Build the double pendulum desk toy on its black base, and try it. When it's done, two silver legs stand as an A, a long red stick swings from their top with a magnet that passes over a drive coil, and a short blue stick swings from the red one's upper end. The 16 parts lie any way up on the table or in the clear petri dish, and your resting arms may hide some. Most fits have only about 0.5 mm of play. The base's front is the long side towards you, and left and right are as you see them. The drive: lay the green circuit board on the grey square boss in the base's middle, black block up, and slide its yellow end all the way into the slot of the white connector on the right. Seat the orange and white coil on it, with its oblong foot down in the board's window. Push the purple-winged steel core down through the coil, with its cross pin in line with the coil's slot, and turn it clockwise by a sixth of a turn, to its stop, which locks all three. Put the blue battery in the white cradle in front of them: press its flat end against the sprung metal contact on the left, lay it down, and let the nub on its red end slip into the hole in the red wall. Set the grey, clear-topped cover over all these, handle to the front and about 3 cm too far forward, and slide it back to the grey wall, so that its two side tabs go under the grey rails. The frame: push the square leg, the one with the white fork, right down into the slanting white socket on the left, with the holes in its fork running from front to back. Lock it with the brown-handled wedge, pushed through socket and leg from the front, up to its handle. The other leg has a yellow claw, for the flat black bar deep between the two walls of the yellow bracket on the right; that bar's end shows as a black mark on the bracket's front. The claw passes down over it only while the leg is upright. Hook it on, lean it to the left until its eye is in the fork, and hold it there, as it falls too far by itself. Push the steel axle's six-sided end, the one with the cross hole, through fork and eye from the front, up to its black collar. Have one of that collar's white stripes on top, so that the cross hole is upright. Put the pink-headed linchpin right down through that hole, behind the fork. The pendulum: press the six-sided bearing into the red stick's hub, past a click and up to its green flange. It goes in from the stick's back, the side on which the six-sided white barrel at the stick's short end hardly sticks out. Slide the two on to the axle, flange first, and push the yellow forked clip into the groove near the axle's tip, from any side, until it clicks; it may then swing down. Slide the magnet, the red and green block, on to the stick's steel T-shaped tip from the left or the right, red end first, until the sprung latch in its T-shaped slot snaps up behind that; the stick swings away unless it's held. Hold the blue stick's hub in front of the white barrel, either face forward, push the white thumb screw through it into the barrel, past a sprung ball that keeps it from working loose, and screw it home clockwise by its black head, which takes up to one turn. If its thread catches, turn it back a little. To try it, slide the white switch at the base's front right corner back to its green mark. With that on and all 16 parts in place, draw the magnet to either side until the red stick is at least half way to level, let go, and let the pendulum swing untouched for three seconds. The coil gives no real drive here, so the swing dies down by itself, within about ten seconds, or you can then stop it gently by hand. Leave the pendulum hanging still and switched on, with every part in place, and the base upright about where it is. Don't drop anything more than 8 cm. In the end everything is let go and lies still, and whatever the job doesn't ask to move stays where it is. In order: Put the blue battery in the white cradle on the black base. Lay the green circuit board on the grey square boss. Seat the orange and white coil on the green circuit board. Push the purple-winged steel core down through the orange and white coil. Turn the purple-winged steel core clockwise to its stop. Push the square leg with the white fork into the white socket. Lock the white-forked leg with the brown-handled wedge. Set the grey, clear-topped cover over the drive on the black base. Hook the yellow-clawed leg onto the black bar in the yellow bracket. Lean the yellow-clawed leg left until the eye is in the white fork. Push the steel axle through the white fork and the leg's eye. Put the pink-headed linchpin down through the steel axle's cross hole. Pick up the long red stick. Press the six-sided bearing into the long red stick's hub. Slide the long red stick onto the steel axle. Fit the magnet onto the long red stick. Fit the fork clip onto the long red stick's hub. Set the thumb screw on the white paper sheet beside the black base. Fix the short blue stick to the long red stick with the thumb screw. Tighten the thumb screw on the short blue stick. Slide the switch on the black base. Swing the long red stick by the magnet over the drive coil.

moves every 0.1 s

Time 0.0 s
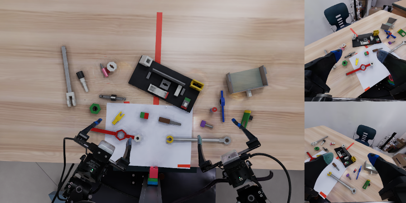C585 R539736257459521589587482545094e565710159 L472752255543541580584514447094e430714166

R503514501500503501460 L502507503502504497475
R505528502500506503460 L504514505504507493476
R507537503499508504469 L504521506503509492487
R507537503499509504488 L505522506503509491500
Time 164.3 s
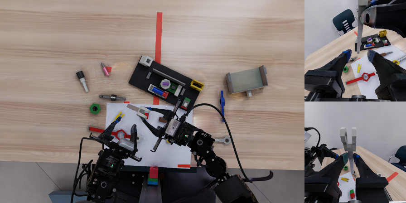C585 R486742268412486546546500589012e559735199 L479758261533533588584532456044e449725166

hold
L503504508500501499477
L505506514499501499477
L504506512499501499487
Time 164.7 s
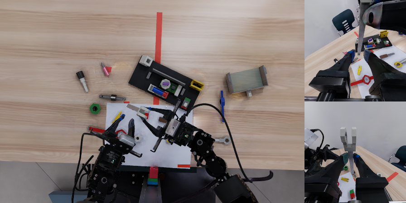C585 R486742268412486546546500589012e559735199 L480759264534533588584531456023e449727168

L504504510
L504505509
L505503509
L504503506e496504508
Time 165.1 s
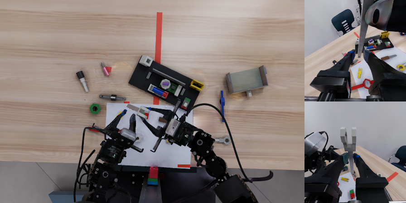C585 R486742268412486546546500589012e559735199 L481761268535533588584530455022e450730172

L504502505e495504507
L503503506
L503503507
L502503506
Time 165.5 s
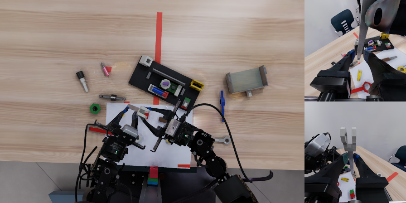C585 R486742268412486546546500589012e559735199 L482762270535533588584530455022e449731174

L502502503499500500478
L501501501499500500478
L500499502500499500488
L499500502500499500488
L499500501500499500488
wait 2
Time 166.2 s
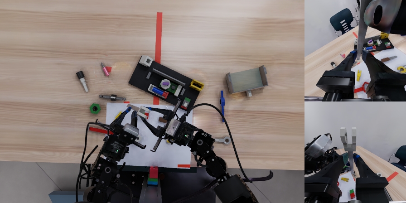C585 R486742268412486546546500589012e559735199 L483762270535534587584530454012e449732175

hold
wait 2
R500500500500500500514
R500500500500500500508
R500500500500500500505
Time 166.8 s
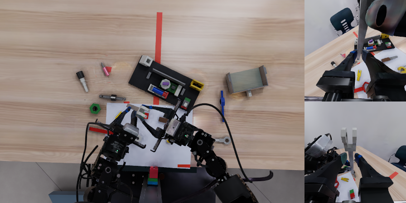C585 R486742268412486546547500589021e559735199 L483762270535534587584530455012e449732175

hold
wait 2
R511502493
R523504487
R531511488497502500540
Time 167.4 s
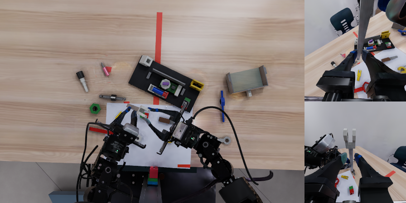C585 R491742266412485546546499589020e562733198 L483762270535534587584530455012e449732175

R532515491495504499540
R531515493495504499535e522486495
R529520496495504499516e519487499
R528526498495505497506
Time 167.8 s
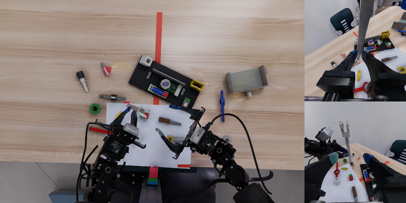C585 R504749264415489552551504586068e570728194 L483762270535534587584530455012e449732175

R528527500495506497500
R519519499496504498500 Le494500502
R520519498497504497500 L505501508e498505509
R526521497498504497500 L510504515500499500490
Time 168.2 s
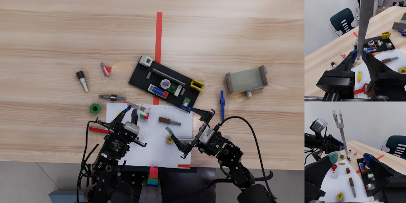C585 R513755264418492557557506582069e571727194 L483762272534534588584530456012e449733177

R531527497497505496500e508494503 L512504518
R521519497497504497500e506495503 L509503511
R519519497498503496500 L511503516500499500490
R525519499500504496500 L515506523500498501490
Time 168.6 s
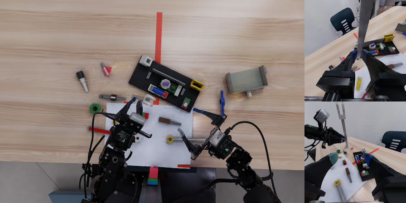C585 R523764263421497562561506579069e573726195 L487764279532534588585530457012e453736183

R530526498499505494500 L519505528e506511532
R519517498499503496500 L512504518e497506523
R515516498499502497500 L513505519502500504490
R517516498501502497500 L515508525502499506490
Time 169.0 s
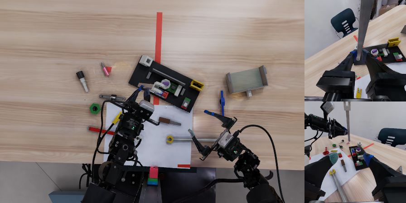C585 R531771262424501565565503576069e573726196 L493766288530533589585534459012e455739193

R520520498500503496500 L519506528502500504490
R512512499499502498500 L519505527503500505490e505502534
R503505500 L516506524504499506490e502500533
L514506520503501507490
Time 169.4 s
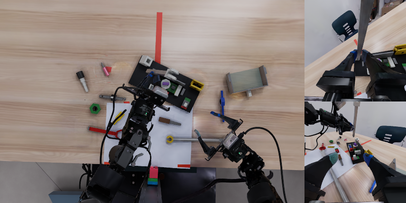C585 R536775262426504567567501574069e572727198 L499768298528531591583540461012e459740205

L509506516502500506490
L508502511502500503490
L506503509502500502490
L502506508e496497515
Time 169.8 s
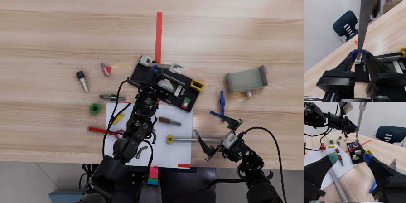C585 R535775262426503567567501574069e571727198 L502770303526530592581545462012e461740211

L501506506501500502490e494497515
Re504497503 L499505506502501504490
Re504497503 L497506506501499503490
L499506505501499502490
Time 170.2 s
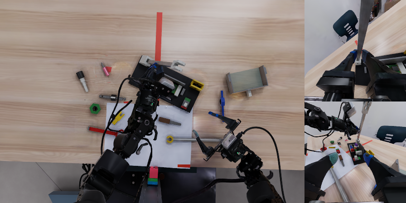C585 R534775261425503566566502575069e572727199 L502772306525530592579548463012e460739215

R502499501 L501505505
R501500500 L501502503e497497509
Le495498507
hold
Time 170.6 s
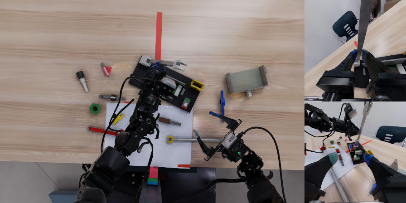C585 R535775261425503566566502575069e572727199 L503773306525529592579548463012e461738218

L496500501
L497500501
L497500501
L498500501
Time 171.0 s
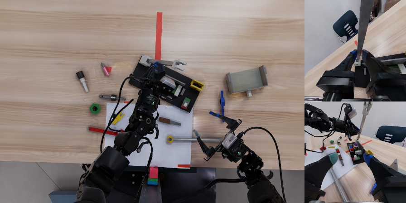C585 R535775261425503566566502575069e572727199 L503773307525529592579549463012e460738218

hold
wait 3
L498503500499501501490
L496506500498502501490
L496506500498502501490
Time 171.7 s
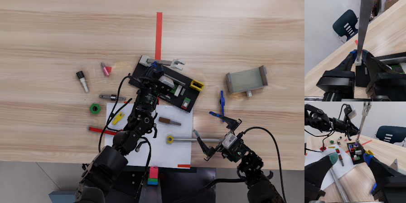C585 R535775261425503566566502575069e572727199 L501774307525531592578549462012e459738218

L499503500
hold
hold
hold
hold
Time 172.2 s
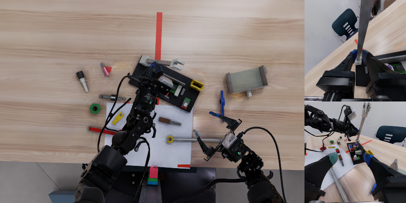C585 R535775261425503566566502575069e572727199 L501775307525531592578550461012e459738218

hold
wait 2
L500502500
L499505501
L498506501
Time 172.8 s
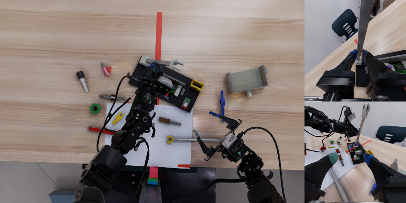C585 R535775261425503566566502575069e572727199 L501776307526531591577550461012e459738219

L498505501
L498506502
L498505501e497498506
L498505501e497498507
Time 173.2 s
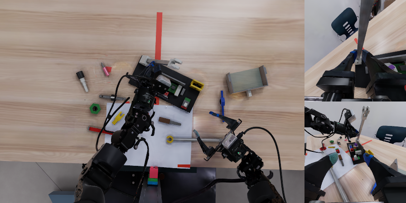C585 R535775261425503566566502575069e572727199 L500778308526531592579548462012e459738220

L499507501
L498505501
L498505501
L498506501
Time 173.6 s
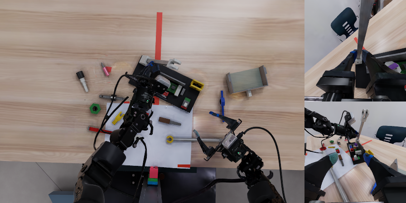C585 R535775261425503566566502575069e572727199 L499780308527531591577550461012e459737221

L498505501
L499505501
L498506502
L500500500500500500490
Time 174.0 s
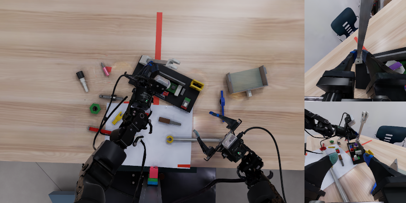C585 R535775261425503566566502575069e572727199 L498781309527530591577550461012e460737222

L500500500
hold
hold
hold
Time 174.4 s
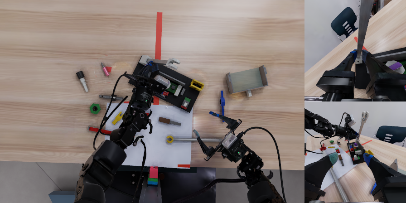C585 R535775261425503566566502575069e572727199 L498781309527531591577550461012e460737222

hold
L498503500
L497506501
L498505501
L500500500500500500490
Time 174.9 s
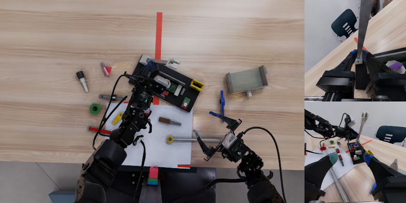C585 R535775261425503566566502575069e572727199 L498782309528529592577550461012e460736223

L500500500
hold
hold
L498503501
L497505501
